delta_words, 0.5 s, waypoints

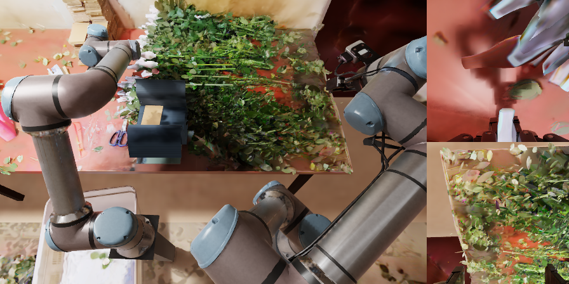R 389 581 489, 3 87 50, -100 1 5, 88. L -545 966 795, -27 93 -27, 70 -1 -72, 18. Camera 1795, 0 88 47, 100 0 0

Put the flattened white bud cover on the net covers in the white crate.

L left 8 up 65 near 141 tipaway 1 cw 3 close 18
